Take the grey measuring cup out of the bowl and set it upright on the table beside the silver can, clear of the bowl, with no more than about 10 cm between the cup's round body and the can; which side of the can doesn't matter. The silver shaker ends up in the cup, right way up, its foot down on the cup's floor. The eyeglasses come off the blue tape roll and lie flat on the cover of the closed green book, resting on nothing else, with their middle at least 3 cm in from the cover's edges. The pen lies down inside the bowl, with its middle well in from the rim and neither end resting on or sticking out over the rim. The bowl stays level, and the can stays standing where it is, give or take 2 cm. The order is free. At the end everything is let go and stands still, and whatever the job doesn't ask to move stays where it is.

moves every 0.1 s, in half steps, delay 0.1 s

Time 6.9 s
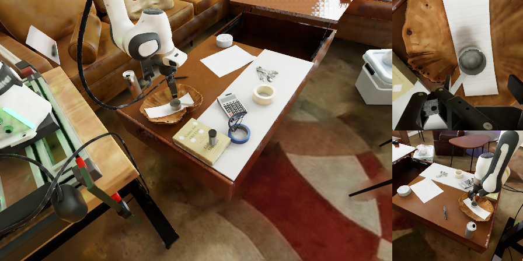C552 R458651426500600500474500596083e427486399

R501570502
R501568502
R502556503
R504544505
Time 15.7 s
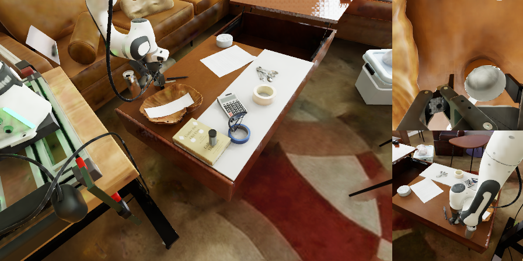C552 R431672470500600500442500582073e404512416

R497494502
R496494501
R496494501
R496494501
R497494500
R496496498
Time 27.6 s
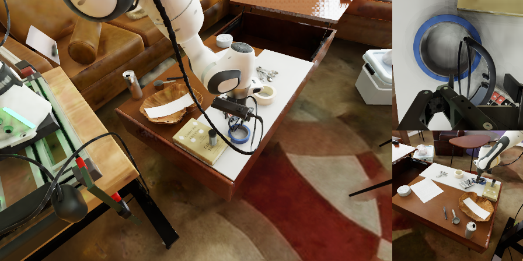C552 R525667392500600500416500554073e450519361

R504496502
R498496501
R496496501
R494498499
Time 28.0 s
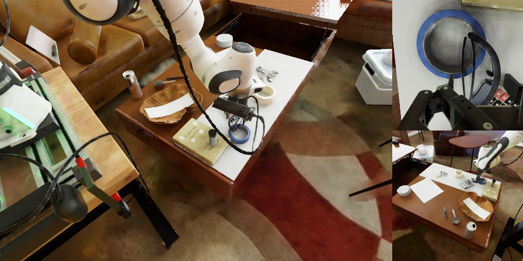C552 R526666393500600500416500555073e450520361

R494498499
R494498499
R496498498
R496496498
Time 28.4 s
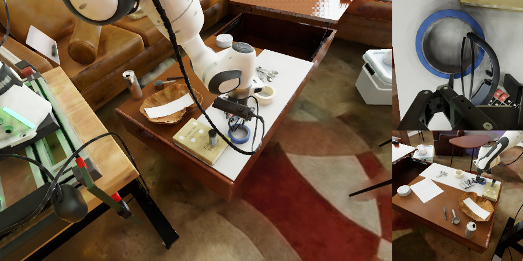C552 R526667393500600500416500555073e450519362

R496496498
R496496498
R497496500
R497496500
R497496500
R497496500
R497496500
R497496500
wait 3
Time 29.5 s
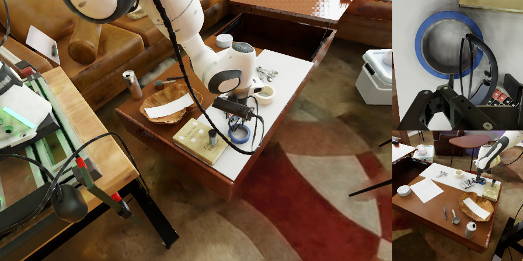C552 R525666393499600500416499555073e450519362

hold
hold
hold
R502502499499502498460
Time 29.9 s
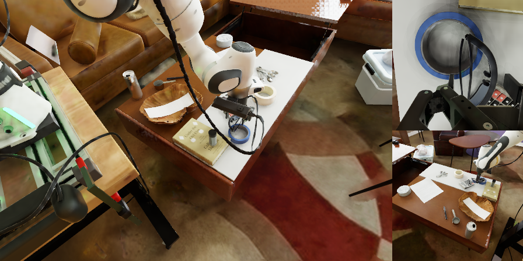C552 R525666392499600500416499555073e450518362

R503502500499502498460
R501502502499502498460
R501500502502502499460
R501500502502502499460
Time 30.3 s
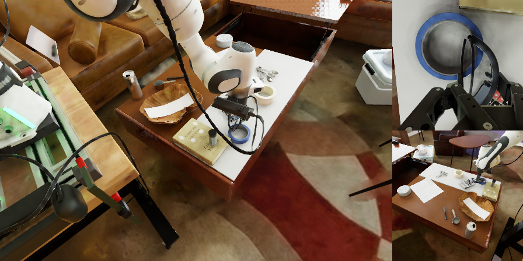C552 R525666392499600500416500554052e450518362

R503502500502502499460
R503502500502502499460
hold
hold
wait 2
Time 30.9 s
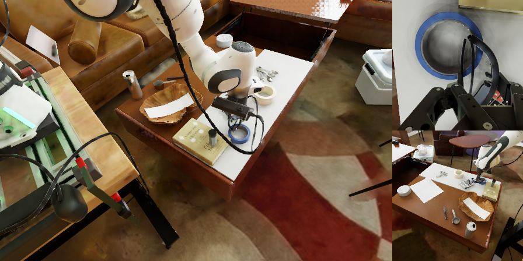C552 R525666392500600500416500555052e450518362

R496476498
R489450498
R478412496504514499490
R466378495508526501490
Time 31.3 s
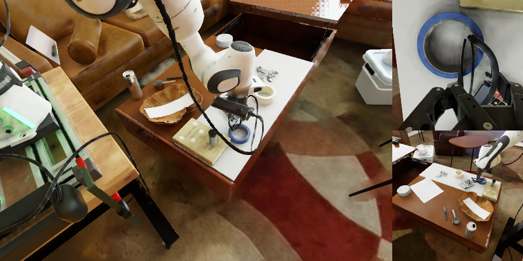C552 R526663392502600501418501557052e451513361

R441382486511538502490
R413396479514542505490
R413428482511534505490
R400454481514536505490
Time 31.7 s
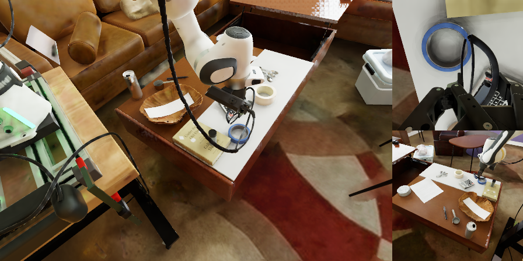C552 R521650390503600506430498572052e452498359

R395468485515540504490
R389478487518546501490
R388480485518548501490
R389482484518550501490
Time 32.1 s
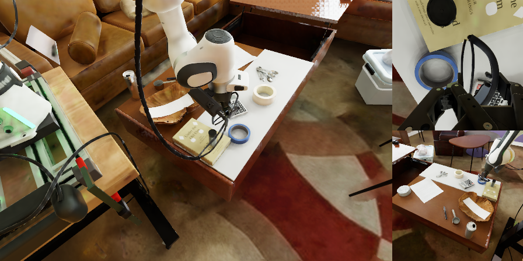C552 R507648386506599513448492585051e452490355

R391482486518550501490
R422480495516534501490
R426488497516532501490
R429496497516534501490
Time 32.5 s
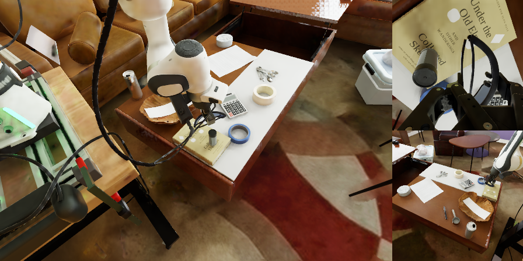C552 R493648382510598518467486593051e452488349

R441500501513530501490
R448518503513528501490
R461534508512524499490
R472542513512520499490
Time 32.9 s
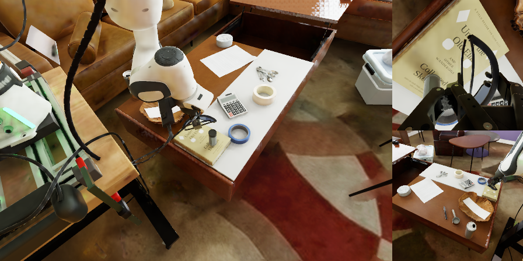C552 R484649379512597521482482597051e453489344

R486546518509514499490
R497544520507508500490
R509538523506506498490
R519528526506504498490
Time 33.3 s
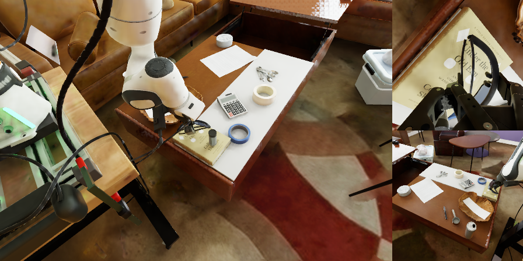C552 R479654378513597522488480597051e454494342

R522526526506502498490
R520528525
R519526523
R516526523
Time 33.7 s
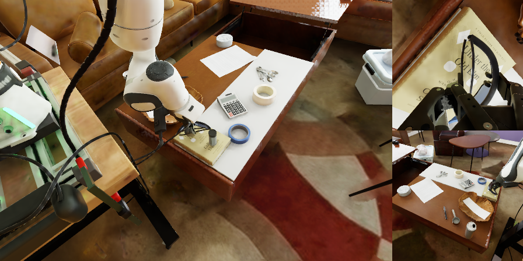C552 R480657379513597522489480597051e454497342

R516526523
R516524523
R518522521
R518518521
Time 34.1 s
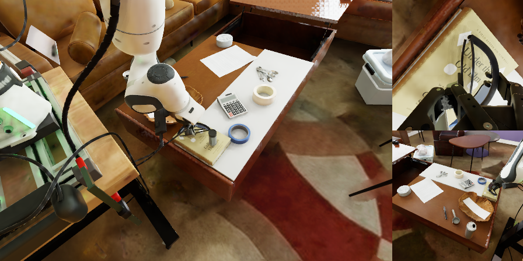C552 R480658379513597522489479597051e454499342

R518516521
R516514523
R515512521
R514510519
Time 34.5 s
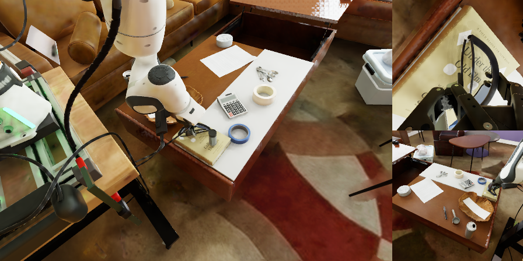C552 R481659380514596523489479597051e454501342

R508508514
R503506508
hold
hold
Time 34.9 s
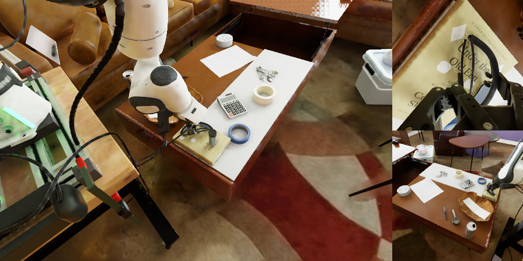C552 R482660381515596524489478597052e454502342

hold
hold
hold
hold
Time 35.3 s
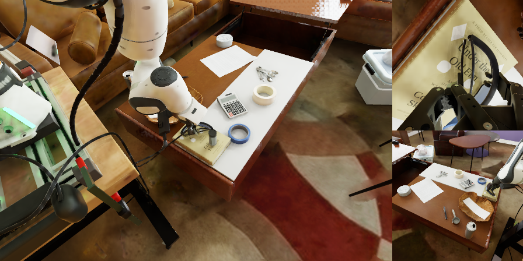C552 R482660381515596524489477597052e454502341

hold
hold
hold
R497500500498500501516
R497500500498500501516
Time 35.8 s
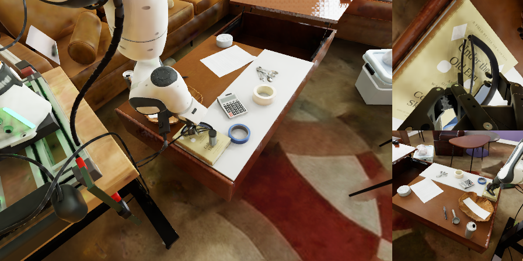C552 R482660381514596524488477597054e454502341

R497500500498500501516
R502498499499500498511
R504496499
R506496498
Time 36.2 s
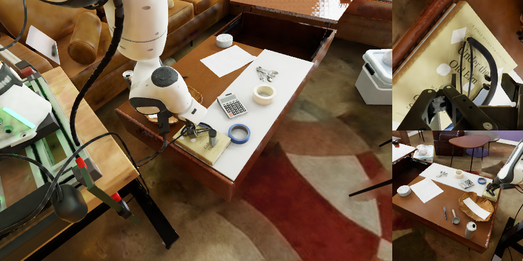C552 R481661382513596524488477597067e454502341

R506496498
R506496498
R506496498
R503496498
R503498498
hold
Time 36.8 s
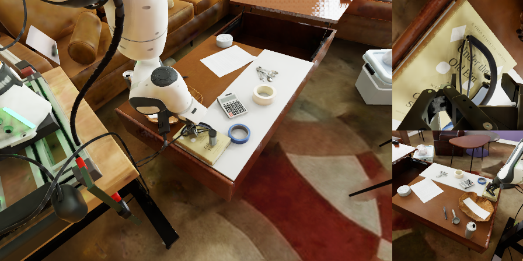C552 R482660382514596524488478597067e454502341

R499500496
R499500496
R498500497
hold
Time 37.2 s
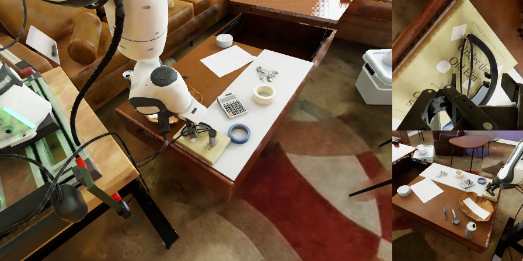C552 R482660381515596524488478597067e454502342

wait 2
R490474493
R481450484
R482408469490502507500
R487370458483502515500
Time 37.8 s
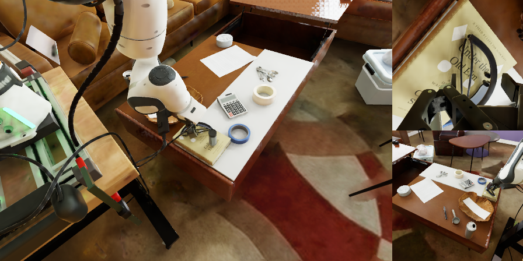C552 R481658380515596523488479597067e454497343

R514372451479502518500
R538384453475502520500
R548408458477504519500
R536438469482504516500
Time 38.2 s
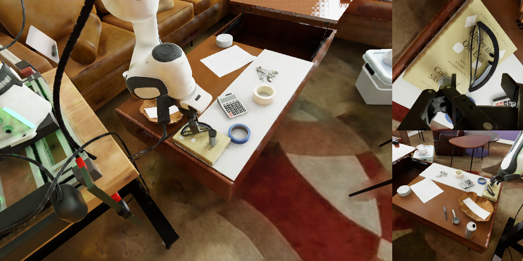C552 R487642373510599512489489599067e451482349

R533468474486504515500
R530492476488504514500
R532506476489506513500
R532510479493506510500
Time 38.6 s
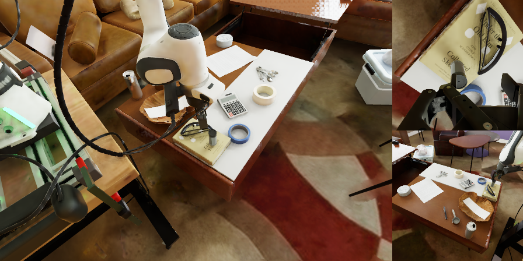C552 R494637369505600504489497599067e447474357

R529510486494506509500
R520512490497504510500
R517514493497504510500
R514516492496504508500
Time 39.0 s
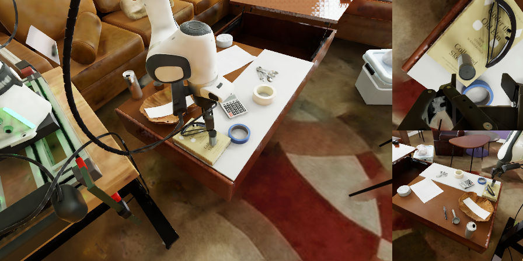C552 R497637367504600502490498599067e447474359

R514518492496504508500
R514518492497504507500
R511520495497504507500
R506518495497504507500
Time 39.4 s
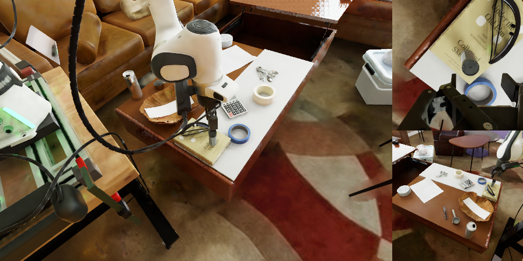C552 R500637366503600500490500599067e447475360

R502518496499504506500
R499516498499504506500
R497516500500504507500
R496516498500504507500
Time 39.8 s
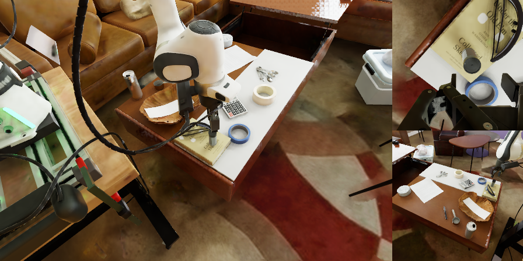C552 R500638366502600500491500600067e447476360

R497514500
R499510498
R499506498
hold
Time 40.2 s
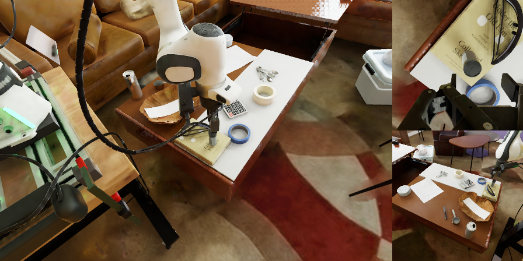C552 R500639366500600500492500600067e447477360

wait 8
R500496503
R500496503
R500496503
hold
hold
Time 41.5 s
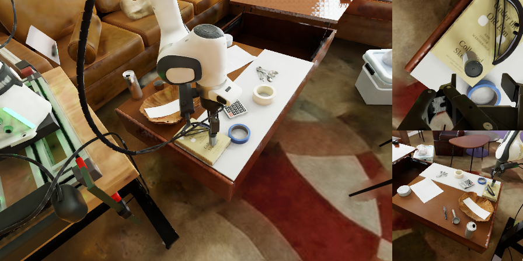C552 R500640365500600500492500600067e447477360

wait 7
R500522497
R504540495
R506548495
R508558497
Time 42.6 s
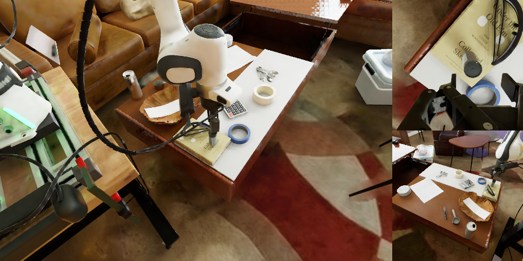C552 R499640365499600500492500600067e448478360

R512560499
R513558501
R513552501
R516548501
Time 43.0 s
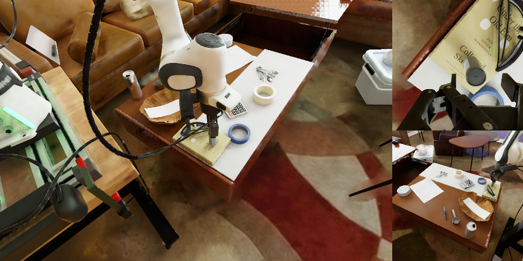C552 R499646365497600500492500600067e449482360

R516540501500500493500
R516538501500500493500
R514538499500500493500
R513538501500500493500
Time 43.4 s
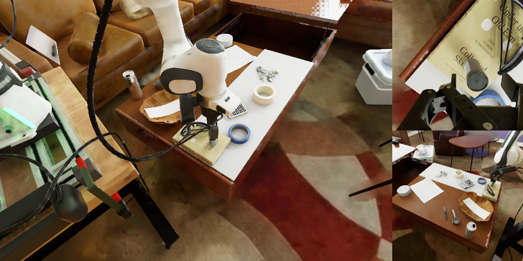C552 R499649365497600500492500600067e450485360

R514534499500500493500
R514530499500500493500
R514524499
R514522499
